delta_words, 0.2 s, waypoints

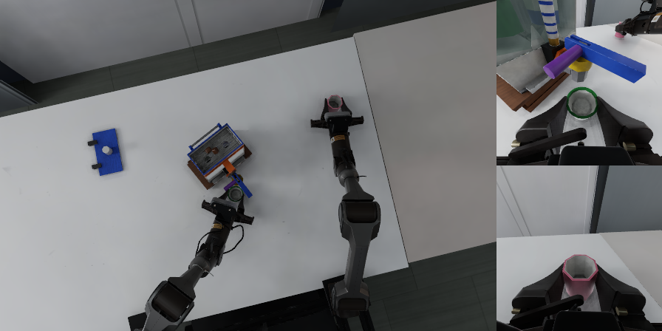R 270 1457 421, -5 30 95, 100 -2 6, 46. L -48 1473 125, 30 50 81, 94 -3 -33, 49. Camera 1499, 0 99 15, 100 0 0

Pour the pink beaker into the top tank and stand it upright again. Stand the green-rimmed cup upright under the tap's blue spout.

R right 4 down 4 away 2 tipaway 2 cw 1 tipleft 1 close 10 L left 1 down 1 away 4 tipleft 1 close 6
